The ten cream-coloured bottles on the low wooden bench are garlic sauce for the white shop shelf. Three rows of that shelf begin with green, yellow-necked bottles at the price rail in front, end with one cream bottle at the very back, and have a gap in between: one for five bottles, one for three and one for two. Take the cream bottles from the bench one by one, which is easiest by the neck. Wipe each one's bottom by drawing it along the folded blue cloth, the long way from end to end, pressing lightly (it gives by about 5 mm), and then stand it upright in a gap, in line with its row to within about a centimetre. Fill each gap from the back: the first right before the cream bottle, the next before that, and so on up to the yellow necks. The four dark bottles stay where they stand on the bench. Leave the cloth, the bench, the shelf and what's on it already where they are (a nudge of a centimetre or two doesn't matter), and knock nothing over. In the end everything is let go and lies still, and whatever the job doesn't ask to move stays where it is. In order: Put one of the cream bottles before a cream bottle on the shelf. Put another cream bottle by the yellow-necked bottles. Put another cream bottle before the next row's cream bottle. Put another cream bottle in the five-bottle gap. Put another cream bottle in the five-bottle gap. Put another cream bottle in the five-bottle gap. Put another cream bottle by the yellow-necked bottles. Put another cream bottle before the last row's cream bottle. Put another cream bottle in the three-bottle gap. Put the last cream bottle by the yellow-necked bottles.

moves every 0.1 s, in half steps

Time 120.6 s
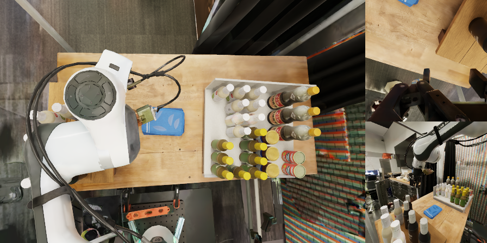C581 R463656288490597523410500457052e499573158

R302480459500478500500e470504507
R280478436501476501500e467504504
R325480442501480501500e473504501
R383484458501486501500e482502501
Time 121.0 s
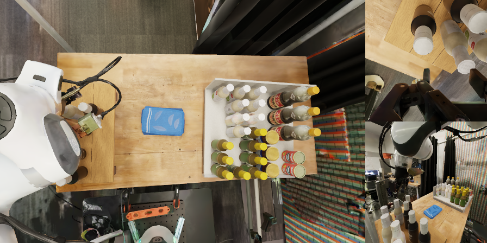C581 R431653279486597521415500447052e494574158

R441490480500494500500
R486492500
R501494507
R501494507
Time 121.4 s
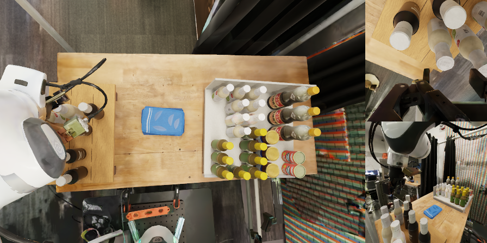C581 R426653277486597521416499446052e493574158

R501494504
R500494503
R497496500
R496498499
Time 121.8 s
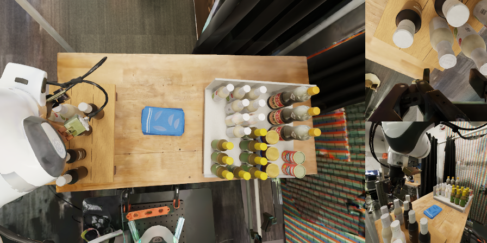C581 R427652278486597521416500446052e493574158

R497500497
hold
hold
hold
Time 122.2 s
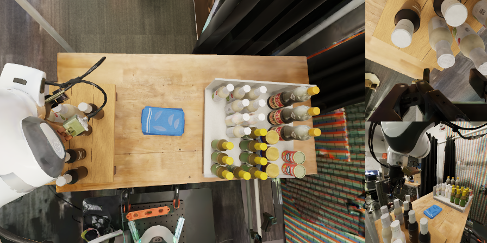C581 R426652277486597521416500446052e493574159

hold
R500518500
R500534500
R500556500
R500574500
R499574501
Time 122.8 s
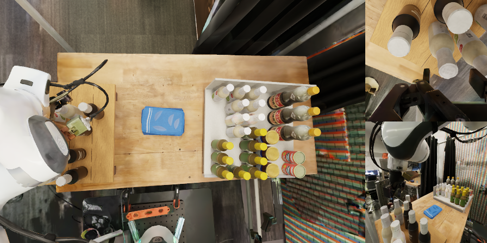C581 R427659277487597519416499446052e492575160

R499568501506498503500
R499552501506498503500
R501538501507498504500
R501522501508498503495
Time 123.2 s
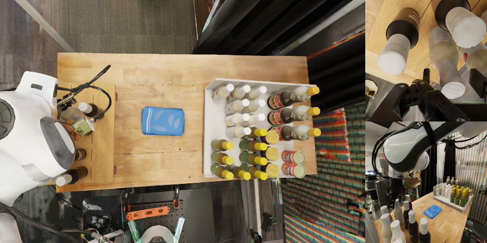C581 R426667277487597518416499446052e491575163

R501512501508498503495
R501506501506498503489
R501502501506500503493
R501502501506500503490
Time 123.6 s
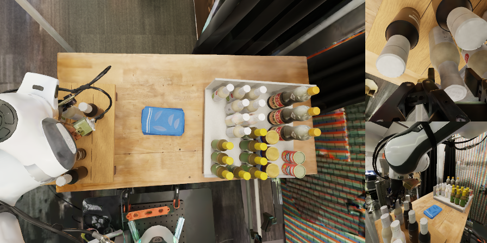C581 R426668277487597520416500446041e491575163

R500502500506500503495
R503502497504500501460
R503500494501498501463
R503496494500498500466
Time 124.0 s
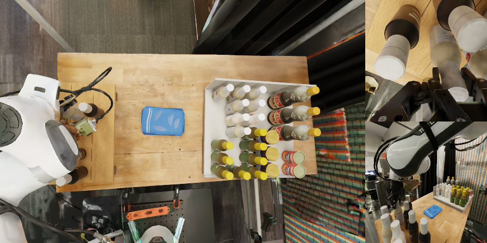C581 R426669278486597521416500445030e491575162

R501496496500500500471
R504482501500500500471
R504468507500500500471
R511454528500502500490
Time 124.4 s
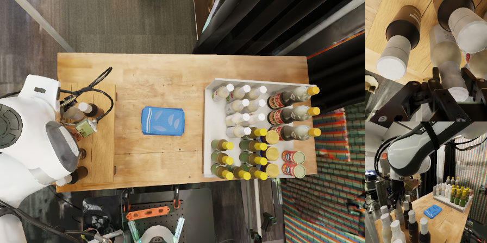C581 R427668278486597522416500445030e492575162

R518444547500504500490
R529446567497510500490
R536452579496516499490
R548466582496520499490
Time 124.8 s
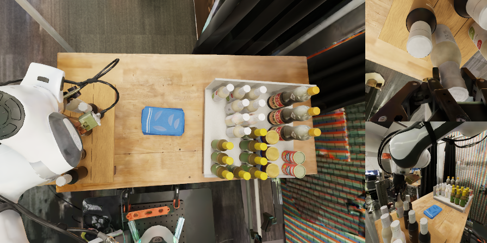C581 R432661284486596524414501449030e493575162

R553480582496524499490
R563494570493526499490
R570500554493528499490
R576502534493528499490
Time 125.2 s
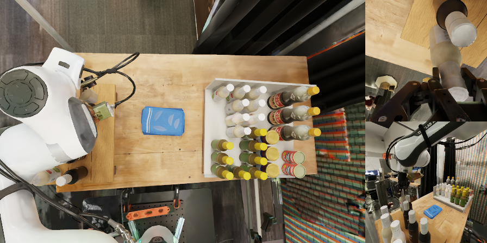C581 R443661292489596525409500459030e493576166

R579502520496530499490
R581502502496530499490
R582506486496528499490
R582506472499528499490
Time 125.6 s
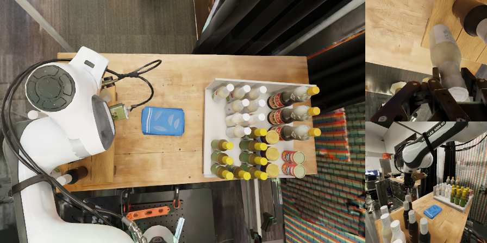C581 R455663293492597524404500471030e495576165

R582506464499528499490
R581508460500530500490
R578512460503530500490
R575522460503528500490
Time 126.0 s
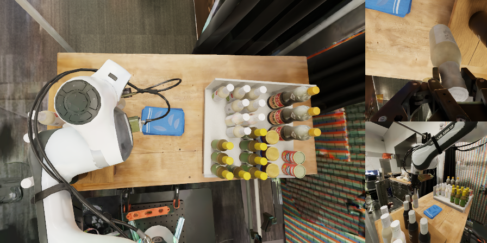C581 R467666288496597524401500483030e498574159

R571530458503528500490
R565538458503528500490
R563542461503530500490
R558546462503526500490
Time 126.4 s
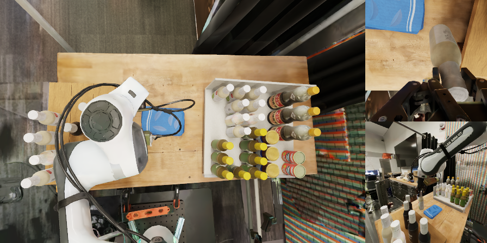C581 R477673281499597524400500495030e501573155

R554548466503524500490
R540532478503518500490
R533528485504512501490
R527522490506508500490
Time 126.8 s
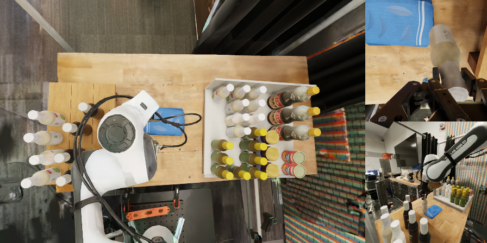C581 R482680277500597524400500502030e502572153

R526522492504508499490
R524520493503506500490
R520516497503506500490
R516512502
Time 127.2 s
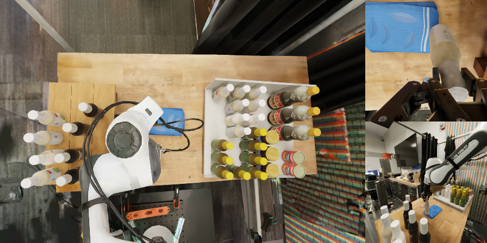C581 R485685274501597524400500503030e502572153

R513508504
R510508507
R511508509
R511510509
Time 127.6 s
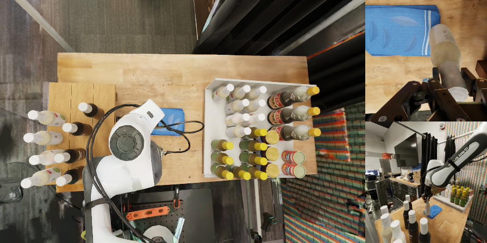C581 R486687273500597525400500503030e502572153

R511506511
R508502514
R507498516
R506496517
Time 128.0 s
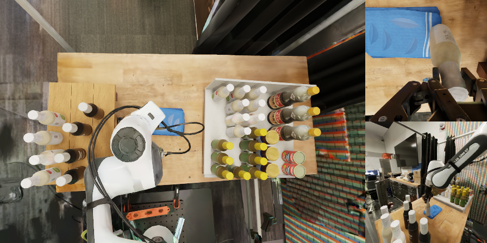C581 R486688273500597525400499504030e502572153

R506496517
R506496517
R506498514
R503498514
R500498511
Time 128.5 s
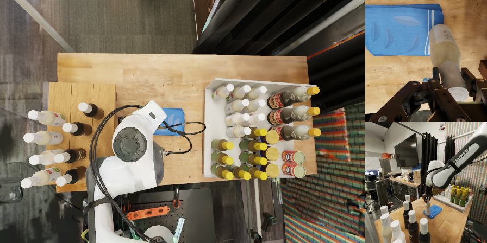C581 R488688273501597526400500504030e502572153

R497500511
R496500507
R496500504
hold
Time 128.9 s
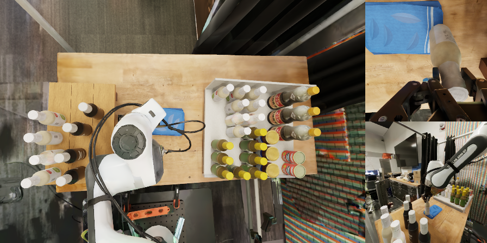C581 R487688275501597526400500505030e502573154

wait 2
R501500496
R501500496
R501500496
R501500496
R501500496
R501500496
R500510497
R501522499
R513526499
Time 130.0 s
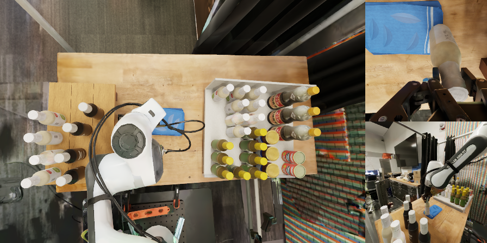C581 R487689275501597525400500505030e502573155

R524528499
R547520499
R565514500
R581510496
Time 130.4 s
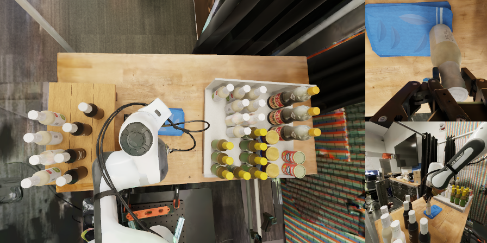C581 R493691275502597525400501506030e502573156

R588510492
R588510489
R585510486503496503490
R585508484503496503490
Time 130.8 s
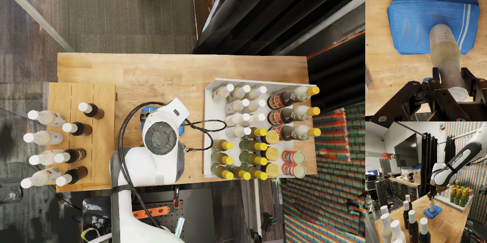C581 R507691276503597525400502506030e504573156

R584508482503496503490
R584508482
R584508482
R581510482
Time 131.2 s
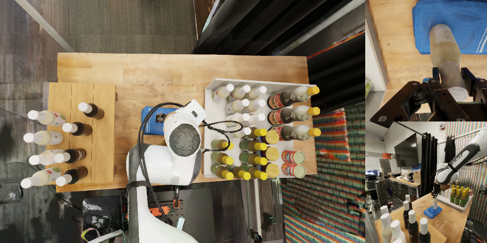C581 R519691275503597525400502506030e506573156

R579510484
R565504486
R551500489
R540476492
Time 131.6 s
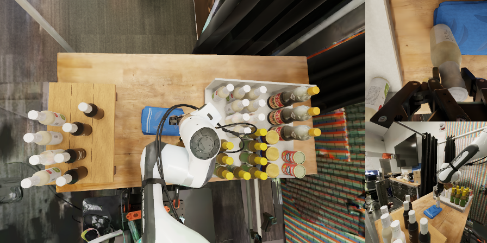C581 R530691273503597525400502506030e508573155

R534452492
R538430490
R541412488500498506490
R547406485500496506490
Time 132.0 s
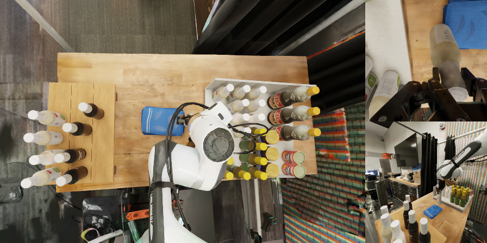C581 R536683273503597526400501506030e509572151

R550408482
R551412481
R551414481
R551416481
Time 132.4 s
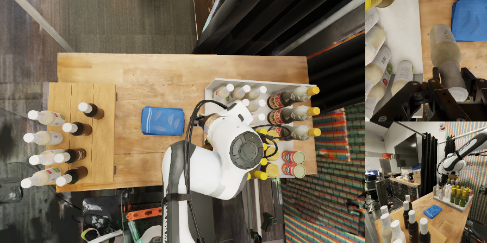C581 R544670271502596526400500507030e510572145

R551416481
R551418481
R551418481
R551418481
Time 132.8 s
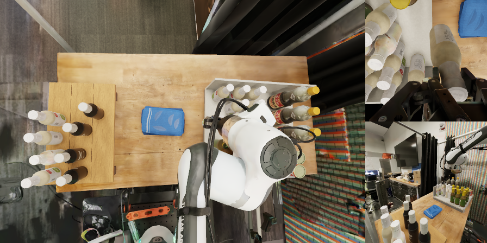C581 R552658269502596526400500507030e510572141

R551420481499494501490
R552420479499494501490
R552422479499494501490
R555424476499494501490
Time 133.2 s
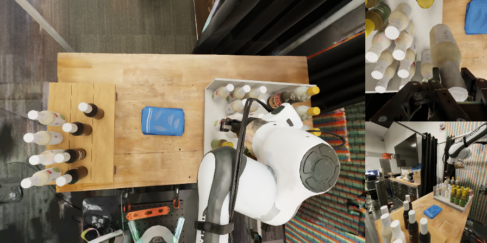C581 R560647266502596527400500507030e511572138

R557426472499494501490
R560436464499494501490
R561442457499494501490
R561460445499494501490
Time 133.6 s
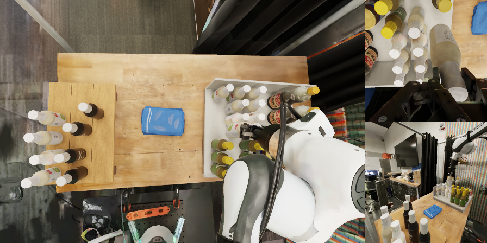C581 R570638260502596526400500507030e512572136

R560474438499492501490
R554500435500492503490
R549520435500492503490
R536548445500492503490
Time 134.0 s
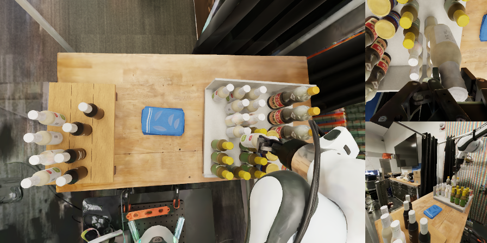C581 R579636253502597526400501507030e512572133

R522572453500492503490
R507588470501494501490
R503596486504494501490
R497600497506494500490
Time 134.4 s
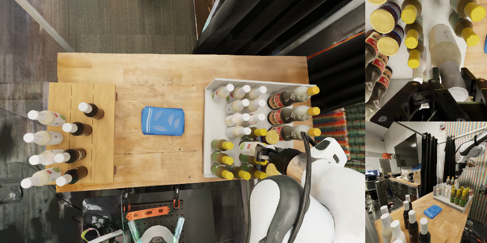C581 R582646246501597523400500506030e513572132

R496602504506494500490
R496602510506494500490
R496604513506494500490
R494602517507496501490
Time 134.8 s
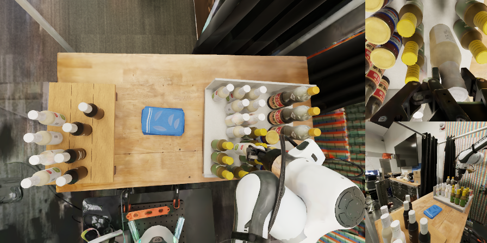C581 R583662245502597523400501505030e513572134

R494602520508496503490
R493594521508496503490
R494584520507496501490
R494566517507496501490
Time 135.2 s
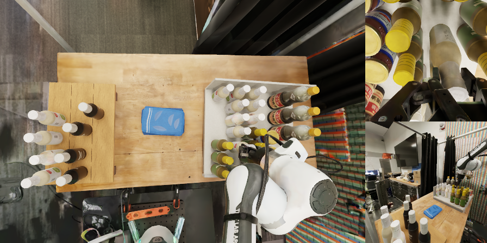C581 R582674246502597523400501504030e514572140

R496550516507498501490
R497532514507498501490
R497518511507498501490
R497510511507498501490
